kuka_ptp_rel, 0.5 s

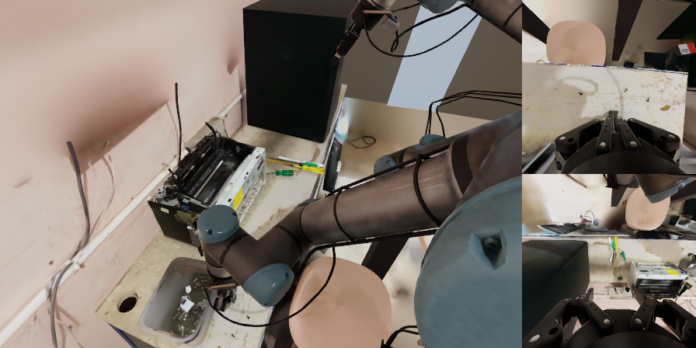R joints 45 -128 111 -94 -71 -42, 365 -356 426, 46 0 -89, -1 100 0, 87. L joints 66 -77 130 -143 -90 -28, 449 254 13, 0 0 -100, -8 100 0, 4. Camera 267 509 711, 27 -69 -67, -93 -36 0

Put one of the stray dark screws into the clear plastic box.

L: PTP_REL {A1 -0.05, A2 -3.24, A3 -1.34, A4 4.62, A5 0.00, A6 -4.48}
L: GRIP(0.0)
